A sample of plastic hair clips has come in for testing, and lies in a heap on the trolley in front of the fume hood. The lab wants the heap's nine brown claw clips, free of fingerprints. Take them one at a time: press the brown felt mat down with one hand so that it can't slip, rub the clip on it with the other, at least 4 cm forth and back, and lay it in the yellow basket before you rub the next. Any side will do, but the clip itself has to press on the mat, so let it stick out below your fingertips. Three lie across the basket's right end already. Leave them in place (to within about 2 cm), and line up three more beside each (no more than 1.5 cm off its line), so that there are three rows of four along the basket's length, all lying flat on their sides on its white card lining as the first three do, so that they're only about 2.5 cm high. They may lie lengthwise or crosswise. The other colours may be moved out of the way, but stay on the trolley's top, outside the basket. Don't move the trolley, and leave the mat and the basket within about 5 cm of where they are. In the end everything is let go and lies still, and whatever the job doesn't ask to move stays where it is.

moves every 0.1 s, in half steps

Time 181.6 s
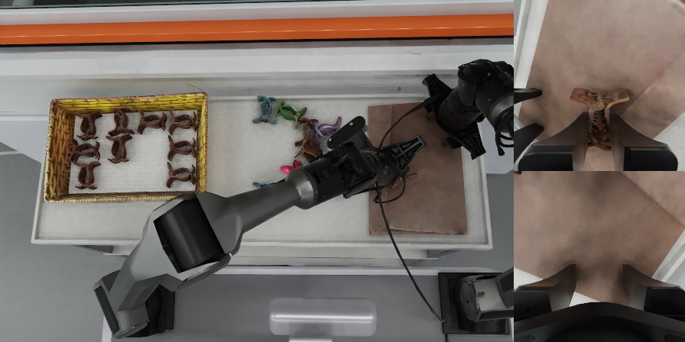C575 R568730330498600505454495588051 L546726310545586524426551457019

R505510478491494496500 L503504505
R505510478491496496500 L503504505
R505510478492496498500 L503504505
R507510477492496498500 L503504505
R507510477491496496500 L515504482502506499490
R505510478491494496500 L526504458502510499490
R505510478491496496500 L538504432502516499490
R505510478492496498500 L549504403500524500490
R507510477492496498500 L546506395498524501490
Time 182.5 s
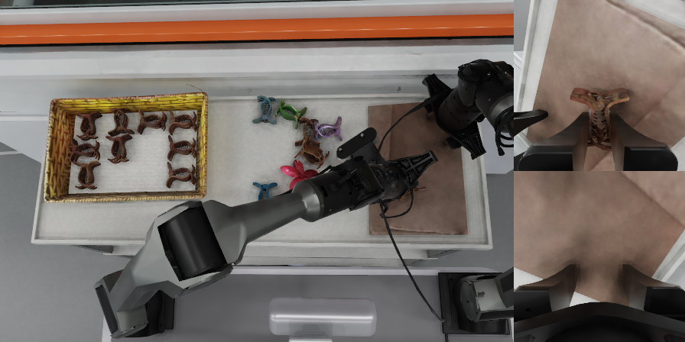C575 R568730330498600505454495588051 L550725303547585522423552463019

R507510477491496496500 L540508401498522501490
R505508478491494496500 L525508433498514501490
R505508478491496496500 L515508458498508501490
R505508478491496496500 L495508503498498501490
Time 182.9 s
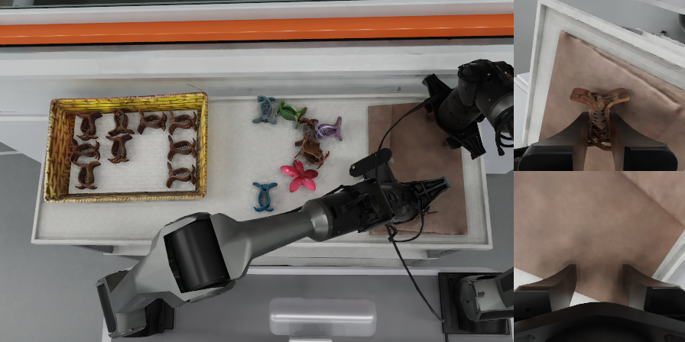C575 R568730330498600505454495588051 L554726294549585519421552468019

R507508477491496496500 L482506536498490501490
R507508477491496496500 L470506570498484501490
R507508477491496496500 L456506597498478501490
R505508478492496498500 L449506608501476502490
